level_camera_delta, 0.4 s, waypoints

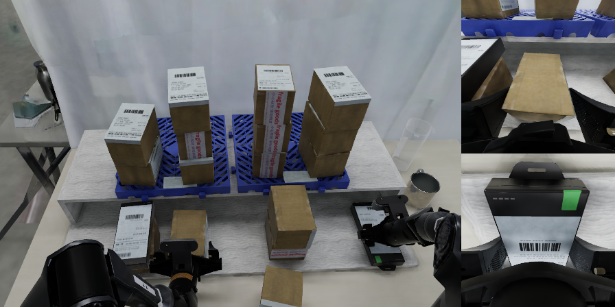R 398 788 473, -2 90 43, -100 0 -4, 75. L -104 752 418, -3 48 87, 100 -1 4, 99. Camera 828, 0 71 71, 100 0 0

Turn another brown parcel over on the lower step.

R499502499500498500484 L496505498498500501501
